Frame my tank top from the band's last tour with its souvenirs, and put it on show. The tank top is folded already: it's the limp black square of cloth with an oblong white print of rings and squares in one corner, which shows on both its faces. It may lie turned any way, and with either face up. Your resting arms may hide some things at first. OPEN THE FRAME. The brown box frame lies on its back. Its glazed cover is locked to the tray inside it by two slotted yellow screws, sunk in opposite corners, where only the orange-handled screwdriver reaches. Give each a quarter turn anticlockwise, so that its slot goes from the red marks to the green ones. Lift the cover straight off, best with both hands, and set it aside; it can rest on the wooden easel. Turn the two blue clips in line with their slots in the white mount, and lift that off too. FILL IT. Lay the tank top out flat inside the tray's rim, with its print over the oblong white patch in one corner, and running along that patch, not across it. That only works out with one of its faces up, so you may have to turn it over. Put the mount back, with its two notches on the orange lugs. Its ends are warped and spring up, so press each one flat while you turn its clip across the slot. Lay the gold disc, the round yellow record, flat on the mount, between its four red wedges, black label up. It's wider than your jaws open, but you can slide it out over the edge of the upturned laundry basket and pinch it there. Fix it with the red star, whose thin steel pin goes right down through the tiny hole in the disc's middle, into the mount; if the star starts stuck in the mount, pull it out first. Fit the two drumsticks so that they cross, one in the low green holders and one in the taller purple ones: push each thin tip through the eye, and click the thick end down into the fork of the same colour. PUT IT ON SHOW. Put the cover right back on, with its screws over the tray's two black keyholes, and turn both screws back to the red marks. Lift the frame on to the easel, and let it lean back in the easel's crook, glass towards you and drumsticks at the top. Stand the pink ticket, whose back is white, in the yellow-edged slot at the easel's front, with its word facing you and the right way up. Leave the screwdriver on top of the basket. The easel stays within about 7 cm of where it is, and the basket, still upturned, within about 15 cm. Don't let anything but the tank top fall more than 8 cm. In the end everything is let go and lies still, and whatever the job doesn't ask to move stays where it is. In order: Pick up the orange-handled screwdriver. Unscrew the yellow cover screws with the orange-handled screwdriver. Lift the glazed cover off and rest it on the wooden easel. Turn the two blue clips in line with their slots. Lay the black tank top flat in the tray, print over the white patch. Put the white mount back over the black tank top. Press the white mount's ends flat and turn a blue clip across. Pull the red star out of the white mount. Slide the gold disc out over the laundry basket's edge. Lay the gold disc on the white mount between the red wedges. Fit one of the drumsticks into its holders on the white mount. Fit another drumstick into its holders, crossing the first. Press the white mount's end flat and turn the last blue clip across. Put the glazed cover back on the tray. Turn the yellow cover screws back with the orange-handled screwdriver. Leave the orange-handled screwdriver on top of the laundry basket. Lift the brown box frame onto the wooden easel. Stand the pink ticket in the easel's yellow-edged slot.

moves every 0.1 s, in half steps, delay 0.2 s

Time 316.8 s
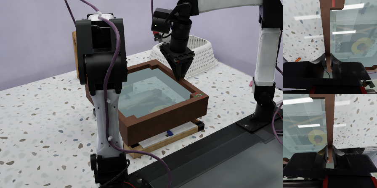C530 R532628496490597523586496551018 L472630461489597522586498551018

R516490496 L510494480498496496490
R516498500498498494490 L508498486498496496490
R514500502498498492490 L506502490496498496490
R514502502498500492490 L506504492
R510502504 L502502494
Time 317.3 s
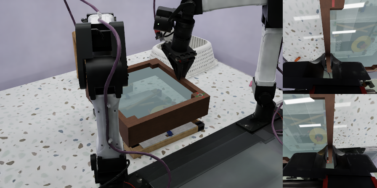C530 R533627494488596524585498552018 L473628458490597524586496551018

R508502504
R506500504
R502500506
R502500506
R502500506
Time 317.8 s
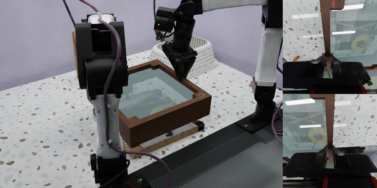C530 R533627493489597522585498552018 L474628458492597522586495552018

R502500506
R502500506
R500502506
R500502504
R500504504
R500504502
R500504502
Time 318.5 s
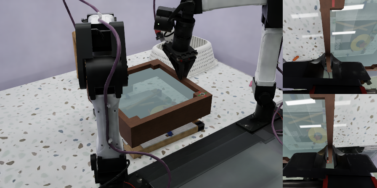C530 R534626493490597522585497553018 L474628458492597522585495552018

R496518504504500502490 L498516506504500502490
R492532506506500504490 L498530510506500502490
R494540506506500504490 L498538510506500502490
R494540504 L496534508
R494534504 L494526508504500504490
R494530504 L494522506504500504490
R496532502 L494524504
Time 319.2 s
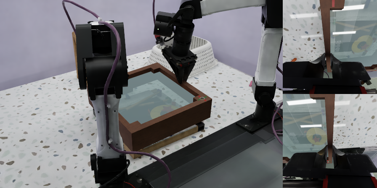C530 R534631494490597523585496553018 L475634458493597523585494552018

R500532502502500502490 L494524500502500504490
R502526504 L496518504
R502518506 L496510506
R502514508 L496504506
R504512510 L498504508
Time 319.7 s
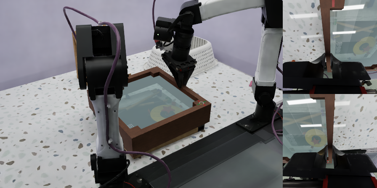C530 R534635494490597524585496553018 L475638458492597524585494552018

R502512508 L498504510
R502512508500500502490 L498504512
R502518508 L498506512498502502490
R502522508496500504490 L498510512496502504490
R500526506494502504490 L498510510494502504490
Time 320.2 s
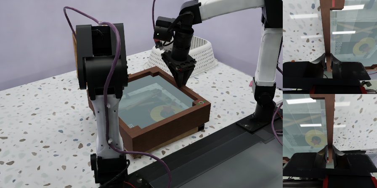C530 R534635495489597524584496554018 L475638459492597524585494553018

R500528504494500504490 L498508508492502504490
R500526504494500504490 L498508508492502504490
R498528504494500506490 L496508508492502504490
R498530504494502506490 L496510508492502504490
R498532506494502506490 L496510510494502504490
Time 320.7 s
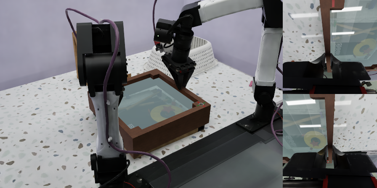C530 R534638496489597521584498554018 L475640460491597522585495553018

R498524506 L496506510496500504490
R498524504 L496508510
R498524504 L496512508
R498524504 L496512508
R500526502500500502490 L496516506
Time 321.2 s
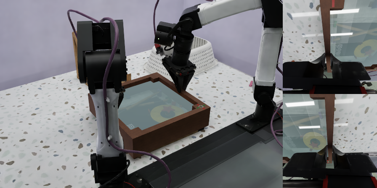C530 R534641496488598518585500553018 L475641460491598520585498553018

R502528502 L496520502498500502490
R504528502 L498522502
R504524502 L498518502
R504520502 L498514502
R504516502 L498512502
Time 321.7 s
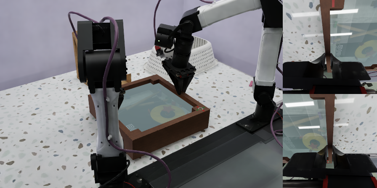C530 R534643496488598518585501553018 L475643460490598519585498553018

R504516502 L498512502
R504514502 L498510502
R504508502 L498508502
R504506502 L498506502
R504506502 L500506502
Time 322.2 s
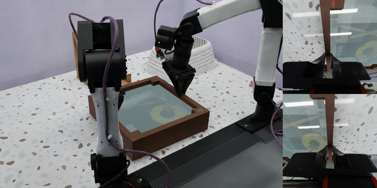C530 R534644496487598518585502553018 L475644460490598519585499553018

R504506502 L500506502
R504506502 L500506502
R504506502 L498506502
R504506502 L498504502
R504506502
R504506502
R504506502
R502504502 L500500500
R500500500 L500498500
R500500500502500498526 L500498500498502500527
R500500502502500498526 L500498500498502500527
R500500502502502498524 L500498500500502500524
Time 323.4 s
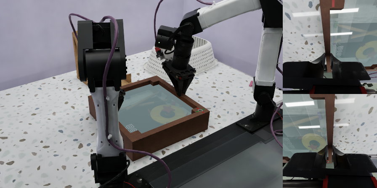C530 R534644497487598518585502553019 L475644460490598519585499553019

R498500496 L500492494
R498500490 L500486492
R496500488 L500488490
R496500490 L502488490
R502500490496500498500 L502490484496500500500
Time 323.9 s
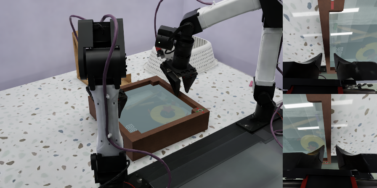C530 R535645498488597520585499553043 L475645461490598518585499553044

R508500490496500496500 L502494478492500500500
R506482490 L502482480492500500500
R504466490 L500468486494500500500
R482448498500496508500 L496452490494506502500
R458432504502492518500 L492438496498514504500
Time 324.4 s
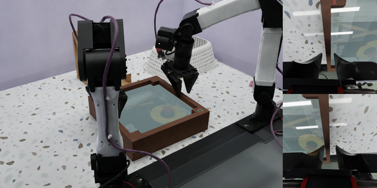C530 R537645497492598519585496553043 L475644458490598515585500553044

R442440510508484526505 L478450470490522508500
R438454514510478530505 L466468440482528510500
R444468512512478528500 L462484426476528510500
R432466516516474534500 L456490418474530512500
R426466518518472538500 L454496410470532512500
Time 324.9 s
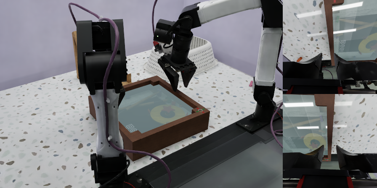C530 R532639499485597521582500558048 L471635454488598513590505543044

R428466518518474538500 L460502414470530510500
R428464518520474538500 L456502410468532510500
R426464518522474538500 L456502408468534512500
R430462518522476538500 L460502416470532510500
R426460518526474540500 L456502414470534510500
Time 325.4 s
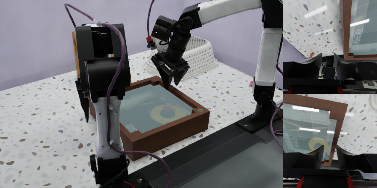C530 R524639502470592525573505568048 L463634441482598503595516527044

R422456518528472542500 L452504414468538510500
R426454516526476540500 L460506424470534508500
R424452516526476540500 L460514422468534504500
R422450518528476542500 L460522422468536502500
R426450514526478540500 L462528426468532500500
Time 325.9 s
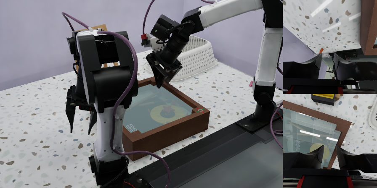C530 R517639506457586529565506576048 L456634428476597495597524509044

R422446514528476542500 L460530426468534498500
R418440516532476544500 L458532432470534496500
R422440514530478542500 L460530438474530494500
R430450512528480538500 L458532434472532492500
R436458508526482534500 L456532436472534490500
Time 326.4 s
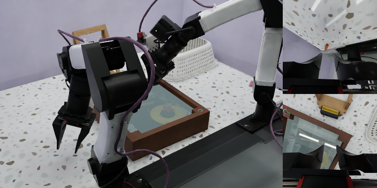C530 R508639509443575534554503584048 L448640412476595480597522489044

R446466506520486528500 L464528448476530490500
R454466500516488524500 L466528448476530488500
R460464498510492522500 L468526456478530488500
R466468496508494518500 L470528454478526486500
R472472494506494516500 L478520466482520488500
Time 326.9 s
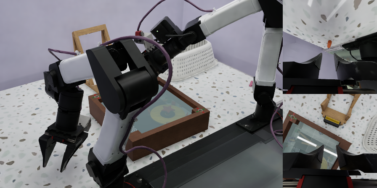C530 R504637511435567536549500587048 L442644403477593473596516475044

R472474494506494514500 L486518470484516488500
R474476496504496514500 L492518472486510488500
R482480498504498512500 L498520468486506486500
R488486500502498508500 L500518468488504486500
R494492500 L502518474488504488500
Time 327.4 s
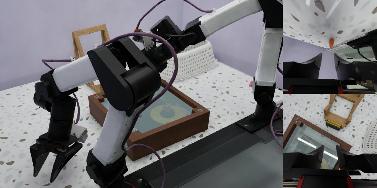C530 R500635511431562536547500588048 L438647396479592468594510467044

R500496500 L504516476490502488500
L504516476488502488500
L506516474488500488500
L506516478490502490500
L508514484492502490500
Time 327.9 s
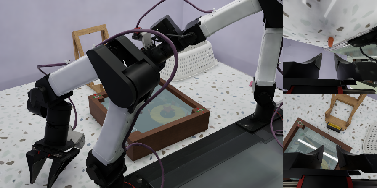C530 R499634511430561537546500589048 L437648393482592465594506467044

L508510490494502492500
L508508492494502492500
L508508492494500492500
L508508492494500492500
L508508492494500494500
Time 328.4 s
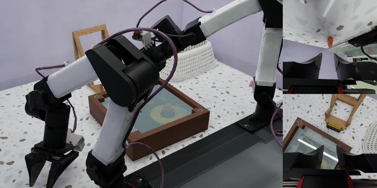C530 R499634511430561537546500589048 L437649392483592464594504466044

L506506494496500496500
L504502496
hold
hold
hold
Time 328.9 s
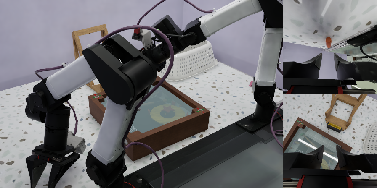C530 R499634511429561536546501589048 L437650391485591462594501466044

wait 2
L498522502502502502500
L494546504502506504500
L494554504502506504500
L490546508504504504500
L486534510504502506500
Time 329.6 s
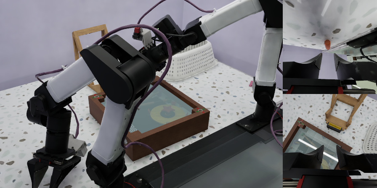C530 R499634511429561536546501589048 L439655390487591460594498465044

L490530508504502504500
L496522504
L496514504
L492504506
L494504506
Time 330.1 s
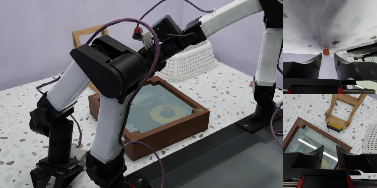C530 R500634511429561536546500589048 L439660390486591461593498464044

L496502504
L496502504
L498502502502500502460
L500502502500500500460
L500502500500500500470
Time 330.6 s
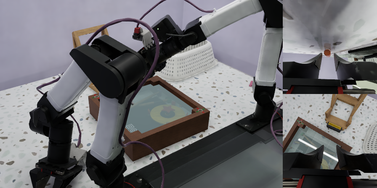C530 R500634511429561536546500589048 L438660391485591462593500464030

L500500502500500500481
L500500500500500500481
L500500500500500500481
L510498494498500496490
L520496488494500490490
L518474488494500490490
L518452490494500492490
L504432500500500498490
L484418512506500508490
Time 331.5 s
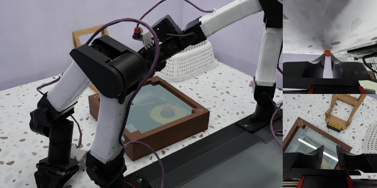C530 R500634511429561536546500589048 L439660389487591460593497464020

L484436512506498508490
L496462504
L506482498
L504486498
L500486500
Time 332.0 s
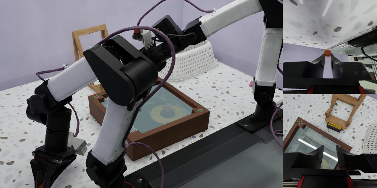C530 R500634511429561536546500589048 L437651391484591462593501464020

L500486502
L498488502
L496490504
L498494502
hold
